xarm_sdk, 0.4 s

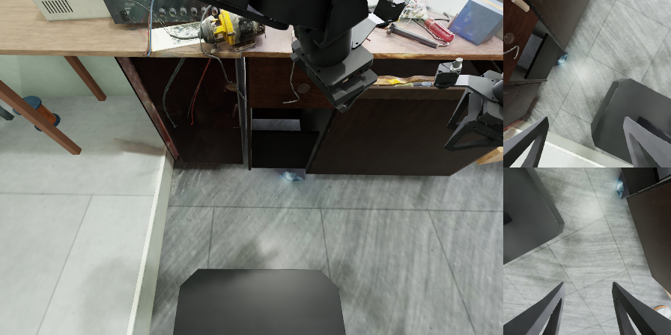R 466 -332 93, 6 9 -99, 89 -45 1, 49. L 524 -108 140, 17 -34 -93, -90 -44 0, 79. Base. Camera 217 26 410, 49 1 -87, 1 -100 0
right.set_servo_cartesian([465.7, -332.2, 92.6, 179.4, -5.9, 63.4])
right.set_gripper_position(418)
left.set_servo_cartesian([523.8, -107.8, 140.2, -180.0, -22.3, -63.9])
left.set_gripper_position(672)
base.move(0.0, 0.0, 0.0)

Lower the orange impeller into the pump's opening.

right.set_servo_cartesian([465.9, -332.1, 92.7, 179.4, -5.9, 63.4])
right.set_gripper_position(423)
left.set_servo_cartesian([523.5, -107.9, 140.3, -180.0, -22.2, -63.9])
left.set_gripper_position(678)
base.move(19.9, -1.9, 0.3)
